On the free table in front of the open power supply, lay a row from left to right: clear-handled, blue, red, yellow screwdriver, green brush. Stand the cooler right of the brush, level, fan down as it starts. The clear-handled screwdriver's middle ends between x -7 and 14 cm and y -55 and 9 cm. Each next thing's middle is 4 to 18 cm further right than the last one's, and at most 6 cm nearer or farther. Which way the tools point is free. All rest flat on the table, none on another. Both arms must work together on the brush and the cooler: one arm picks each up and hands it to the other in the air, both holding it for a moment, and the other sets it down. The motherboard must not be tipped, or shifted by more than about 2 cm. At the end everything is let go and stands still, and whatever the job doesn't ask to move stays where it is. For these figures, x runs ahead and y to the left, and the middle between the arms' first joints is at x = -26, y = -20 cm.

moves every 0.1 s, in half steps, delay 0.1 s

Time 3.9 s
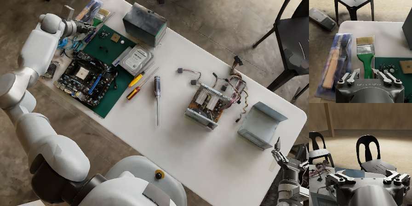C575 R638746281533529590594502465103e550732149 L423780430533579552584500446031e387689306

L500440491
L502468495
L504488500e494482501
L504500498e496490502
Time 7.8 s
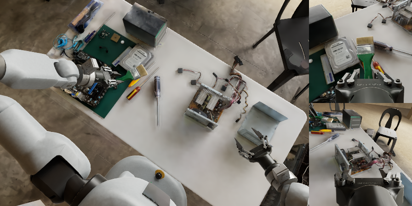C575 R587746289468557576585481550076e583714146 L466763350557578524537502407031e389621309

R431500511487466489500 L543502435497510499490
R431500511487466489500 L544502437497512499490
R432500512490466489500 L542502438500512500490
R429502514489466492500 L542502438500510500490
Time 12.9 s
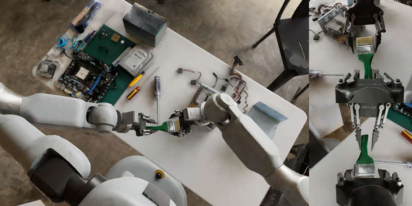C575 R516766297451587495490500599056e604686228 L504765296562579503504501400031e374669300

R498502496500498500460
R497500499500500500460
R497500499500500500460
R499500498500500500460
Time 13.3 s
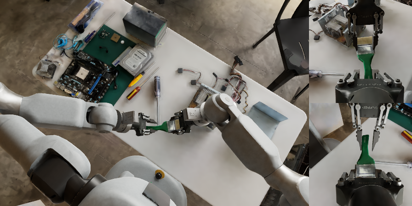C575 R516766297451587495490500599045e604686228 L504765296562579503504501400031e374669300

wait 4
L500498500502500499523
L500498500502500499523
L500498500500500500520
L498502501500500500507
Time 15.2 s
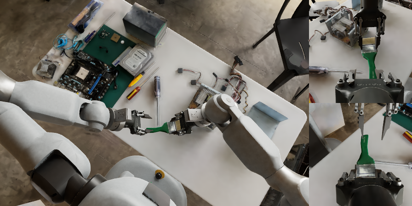C575 R518766295451587494487500599045e605685226 L498758298562578506508501400048e380644308

R555510458499488498490 L497496520496468502500
R552514462497486499490 L504506521496464500500
R552518462497486499490e517478480 L508508525496466500500
R547534469499492498490e515484481 L513510529496464500500
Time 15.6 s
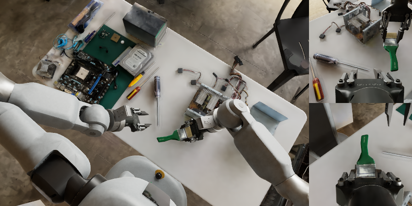C575 R529768287452587489477500597045e609683220 L496758304557580518531499405043e379647307

R541546474 L513512534497464499500
R526556480 L514512536497464499500
R517562485 L513512538496464502500
R506550490 L515510537496464500500
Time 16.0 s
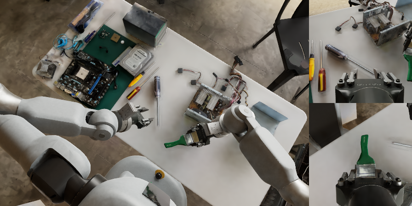C575 R536777283452587488475500597045e610683217 L498762311550581531556498417043e374672299

R502534495 L514514536497464499500e527600479
R497516499500500500525 L511516535496464502500e537588490
R499508498500500500525 L511516535496464502500
R498504496498500501522 L513514538497464499500
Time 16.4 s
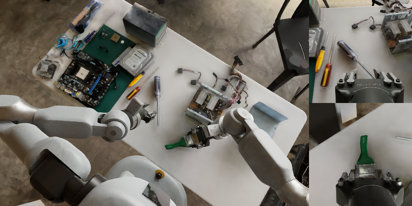C575 R537782283452587488475500597054e610685216 L499764319539582541576497435043e380694293

R498504496498500501507 L513518534496464500500
R498504496 L511518535496464502500e558562504
R498502496e501490506 L511516535496464500500e562552511
R499476498e506478504 L510516537496464502500
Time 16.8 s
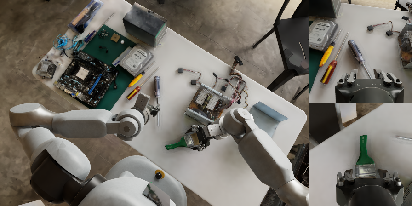C575 R537783283452587488476500597068e610685216 L501768326526584548591496458043e391709292

R501448502 L512518537496464502500
R499432503 L514518536496464502500
R501432502 L510518537496464502500
R504432503501510506528 L493514556501460506500e584336686
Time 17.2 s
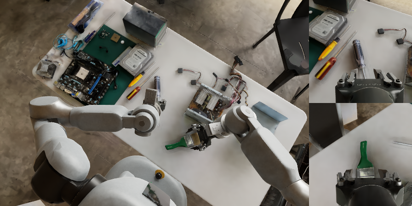C575 R537773283452587487476501597068e612680216 L505771331514586549598494482043e404710302

R505432504499522512528 L490518559501456506500e595368631
R509440504500526513520 L493508544503474505500e560422568
R505450506501522511505 L499498525504496503500
R504460503500518509500
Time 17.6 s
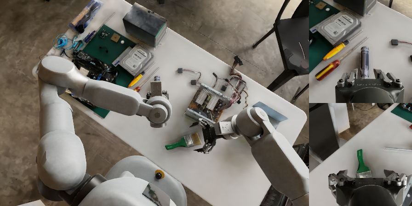C575 R538761283444583494489500599095e615677209 L504773339501586551600497504043e417689326

R501476502501510506500
R501480502501508506500 Le512476514
R499478503499510507500e506486486 Le515470517
R501480502500510504500e506484486
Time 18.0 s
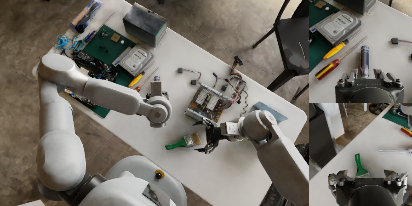C575 R538755284440580499498500600095e617676204 L504774339501586551600497503043e418687327

R504484500499508503500
R502486499499506503500
R503486501500506504500 Le514472515
R499486503500506504500 Le515468517
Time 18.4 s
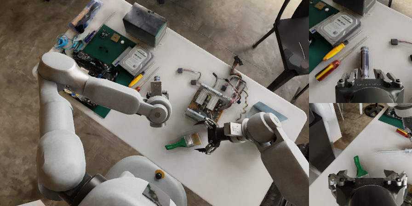C575 R538753284438579501503501600095e617674201 L504774339501586550600497503043e418685328

R501488502501506502500
R498488501501504502500
R500492500
Le511484508
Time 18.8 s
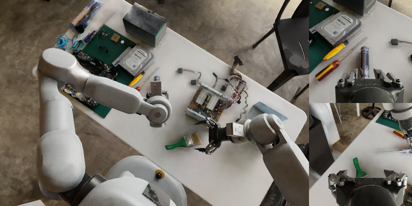C575 R539751284437578503506500600095e618673199 L504773339501586551600497503043e420682329

Le511486508
hold
hold
hold
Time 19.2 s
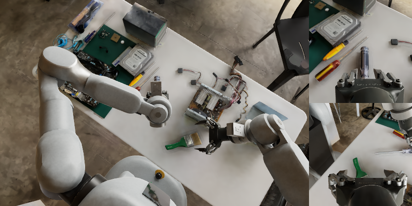C575 R539750284437577504506500600095e618673199 L504773339501586551600497503043e420680330

hold
hold
hold
hold
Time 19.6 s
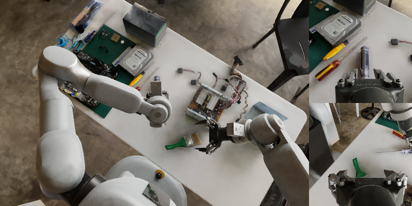C575 R539750285437577504506500600095e618673199 L504773339501586551600497503043e420680330

L499524512
L501546524
L492554529
L492550529
L494540523
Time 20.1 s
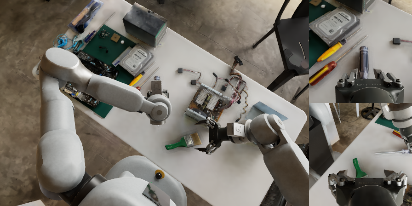C575 R539750285437577504506500600095e618673199 L505781343502586551600496502043e421682330

L494534519e510500502
L495520512501500502460e509496504
L496506509501500502460
L498500505501500502469
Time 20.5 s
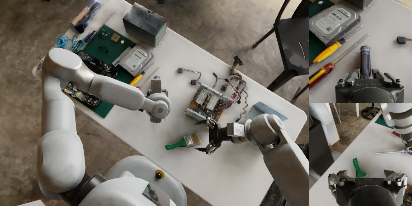C575 R539750285437577504506500600095e618673199 L504786346501586551600497503027e422683330

L500500504500500500478
L499500503500500500477
L497500504500500500477
L495478498
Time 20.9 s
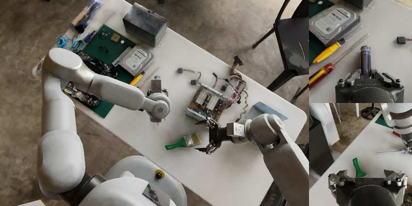C575 R539750285437577504506500600095e618673199 L504786346501586551600497502024e422682330

L493454495
L499440489
L502440486
L502464490
